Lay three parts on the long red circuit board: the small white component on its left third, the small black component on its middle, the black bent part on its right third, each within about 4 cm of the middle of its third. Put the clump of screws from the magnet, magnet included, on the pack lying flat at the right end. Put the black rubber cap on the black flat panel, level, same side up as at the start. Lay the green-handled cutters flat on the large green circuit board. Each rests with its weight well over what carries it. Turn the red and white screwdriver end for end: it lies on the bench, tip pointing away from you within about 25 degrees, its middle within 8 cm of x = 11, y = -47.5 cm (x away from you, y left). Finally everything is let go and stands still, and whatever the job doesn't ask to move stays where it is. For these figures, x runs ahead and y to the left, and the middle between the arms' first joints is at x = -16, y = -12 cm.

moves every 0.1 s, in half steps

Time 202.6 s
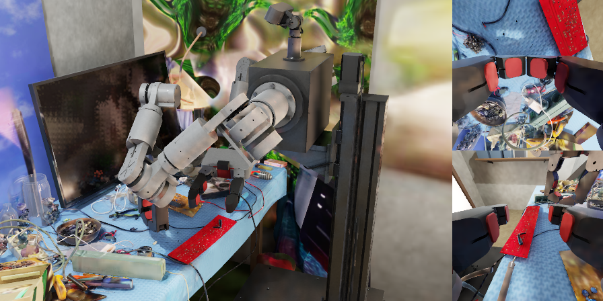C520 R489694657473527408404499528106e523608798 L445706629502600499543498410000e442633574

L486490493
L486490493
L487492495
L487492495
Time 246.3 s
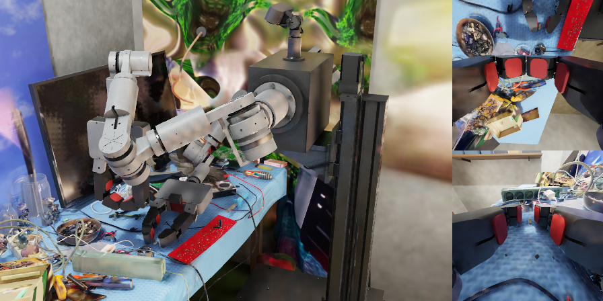C520 R444711628463524410408500538049e518632754 L427679609500600500592500461000e437608554

R500500500500500500509
hold
hold
hold
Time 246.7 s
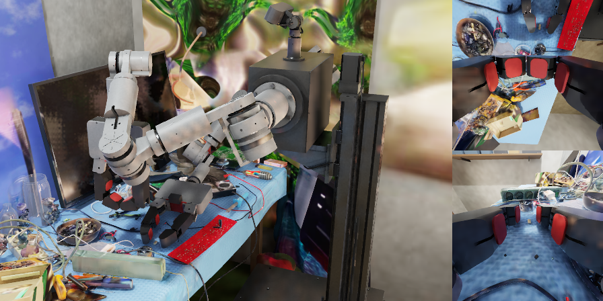C520 R444711628463524410408500538052e518632754 L427679609500600500592500461000e437608554

hold
R501502502500500500506
hold
hold
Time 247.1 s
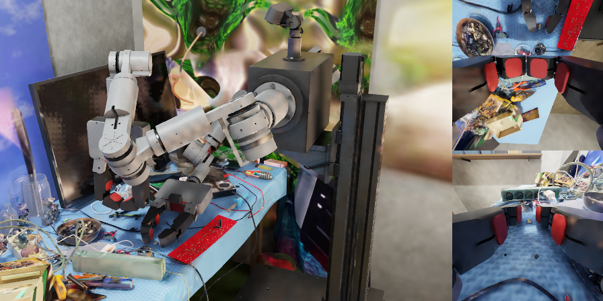C520 R444711629463523410408500538050e518632754 L427679609500600500592500461000e437608554

R500500500502500499509
hold
hold
hold
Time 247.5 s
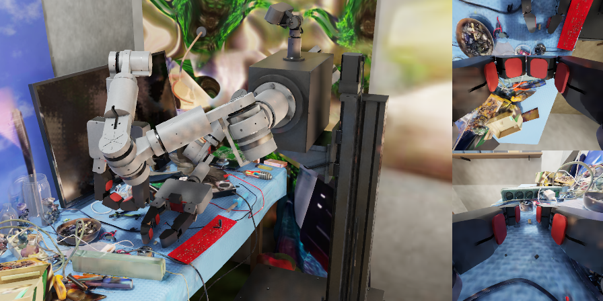C520 R444711628463524410408500538051e518631755 L427679609500600500592500461000e437608554

hold
R500500500500500500509
hold
R500502500500500500511
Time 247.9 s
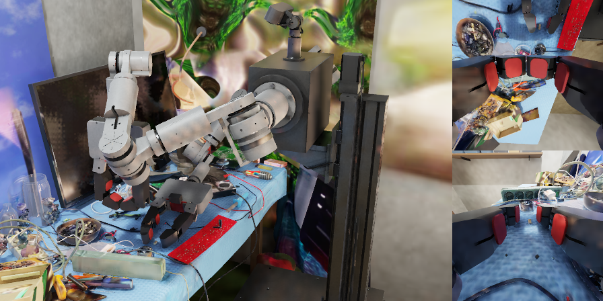C520 R444711628463524410408500538052e518631755 L427679609500600500592500461000e437608554

hold
R500498500500500500508
hold
hold
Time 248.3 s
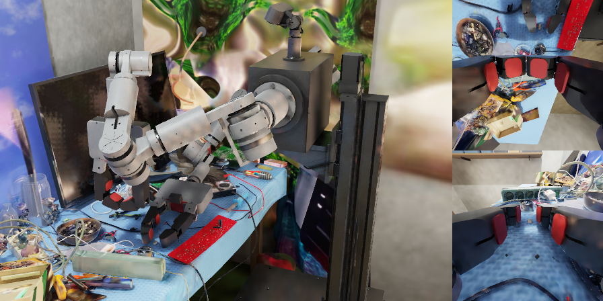C520 R444711628463524410408500538051e518631755 L427679609500600500592500461000e437608554

R498502501500500500507
hold
R500500500500500500505
hold
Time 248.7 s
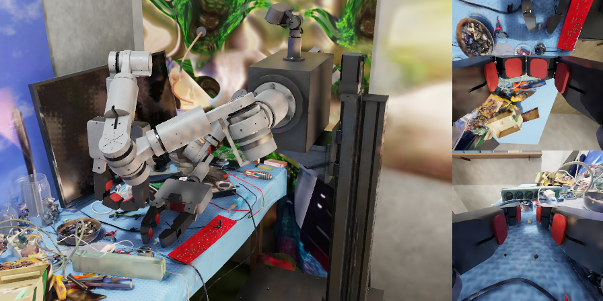C520 R444711629463524410408500538051e518631754 L427679609500600500592500461000e437608554

hold
hold
R501500502
R502500504
R500500504
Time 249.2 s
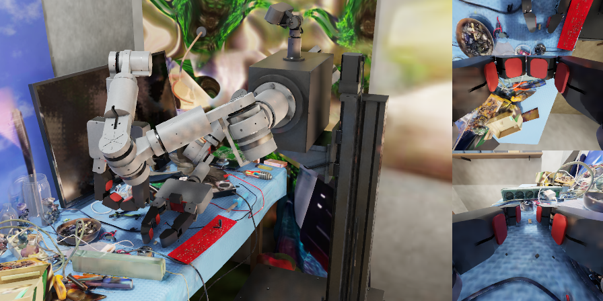C520 R444711629463524410407500538051e518631755 L427679609500600500592500461000e437608554

R500502504
R500502504499500498508
R500500504
R501500502500500500505
